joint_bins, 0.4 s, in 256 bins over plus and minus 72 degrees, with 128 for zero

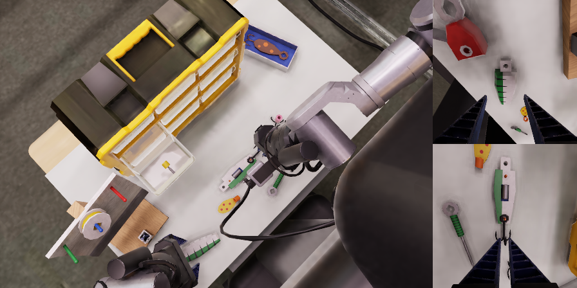R joints -36 -44 85 -106 -17 56 -92, 216 -118 63, 19 21 -96, 98 5 20, 14. L joints -16 52 -58 -95 60 47 -21, 167 183 47, -8 -29 -95, 96 -26 0, 59. Camera 178 82 1016, 14 -14 -98, -71 -71 0

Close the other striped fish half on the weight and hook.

128 128 128 128 128 128 128 37 128 128 127 128 128 128 128 148
